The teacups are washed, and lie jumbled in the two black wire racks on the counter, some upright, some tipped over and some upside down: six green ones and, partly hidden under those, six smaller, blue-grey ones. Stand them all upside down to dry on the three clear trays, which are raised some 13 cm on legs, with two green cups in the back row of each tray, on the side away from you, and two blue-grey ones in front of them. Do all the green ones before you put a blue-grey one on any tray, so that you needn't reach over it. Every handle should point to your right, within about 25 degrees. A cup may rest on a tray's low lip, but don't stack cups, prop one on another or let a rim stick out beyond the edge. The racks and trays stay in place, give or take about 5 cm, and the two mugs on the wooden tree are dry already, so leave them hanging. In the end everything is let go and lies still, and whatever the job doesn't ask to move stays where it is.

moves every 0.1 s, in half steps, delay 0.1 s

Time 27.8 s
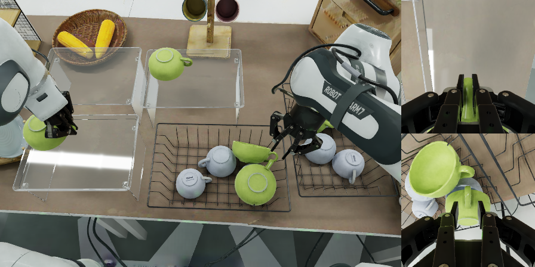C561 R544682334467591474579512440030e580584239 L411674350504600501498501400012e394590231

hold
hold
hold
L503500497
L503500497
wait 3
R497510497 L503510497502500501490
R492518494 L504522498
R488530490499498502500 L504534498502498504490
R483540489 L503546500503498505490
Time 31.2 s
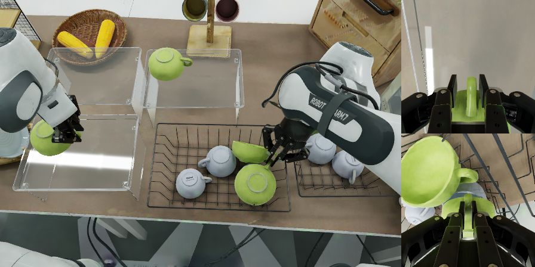C561 R540692332466590472580512441011e580583242 L412682350502600501498501400030e395589233

R503502497501500498489 L499420494
R503488497501500498489 L498388493
R503472497 L499368492
R503438497 L499386492
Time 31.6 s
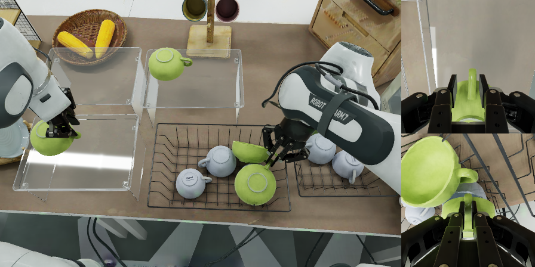C561 R540692332466590472580512441011e580583242 L412672350502600503498503400030e394590230

R503404497 L502410491
R496368527498518499490 L504448493494500501500
R487346557497536497490 L506474492493500502500
R476354602494554498490 L506490492492500501500
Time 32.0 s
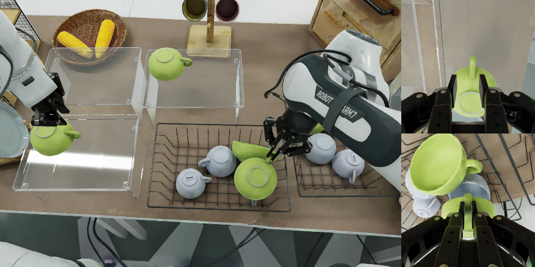C561 R539682334465590475578513439011e580584240 L411659350502600505498505400030e394591228

R468370637489564501490 L506494492493500499500
R462394663483568504490 L504494493493500499500
R455414681480568509490 L505494494493500499500
R451436698478568511490 L505494494493500499500
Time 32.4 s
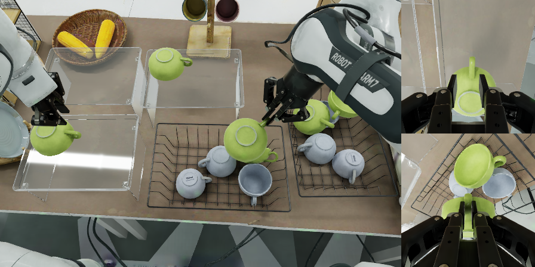C561 R535664352459590486557513419011e581583245 L411659350501600505498505400030e394591228

R449450710478566511490 L505494494493500499500
R450464715477566512490 L505494494493500499500
R449472720477564515490 L505494494493500499500
R450502712477560515490 L505494497
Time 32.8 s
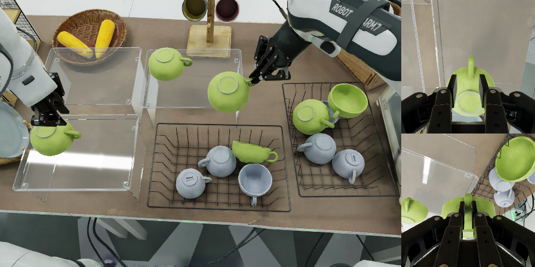C561 R528657378451587495527509404011e588585266 L411659350501600504498504400030e394591228

R449530707479556516490 L506496499
R460560649483540512490 L504498501
R475578596488524508490
R488566552492514504490
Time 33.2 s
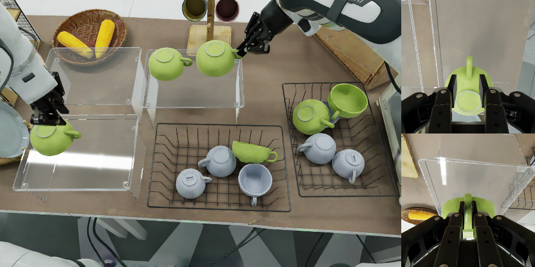C561 R521663403445583500503503400011e594592288 L412658350501600502498502400030e394590229

R497544529496510499490
R502516520498508496490
R504500514498506496490
R505494512498506496490
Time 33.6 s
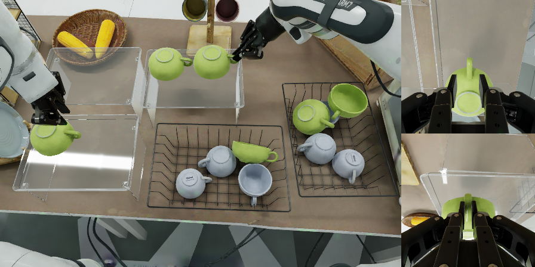C561 R520671406443582500501500400011e595596294 L412658350502600501498501400030e394590230

R507492511498506496490
R508492512498506496490
R508492512498506496490
R507494511498506496490
R507494511498506496490
R507494511498506496490
R507494511498506496490
R507494511498506496490
R505494509498506496490
R505496507
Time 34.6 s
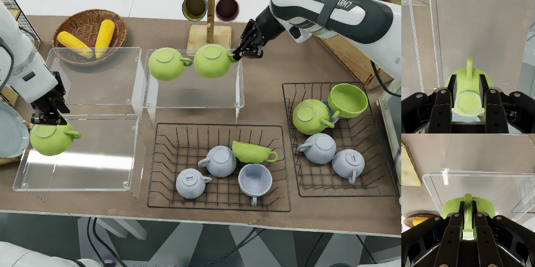C561 R520671407444583501499500400011e594596294 L412658350502600501498501400030e394590230

R503498503
hold
hold
hold
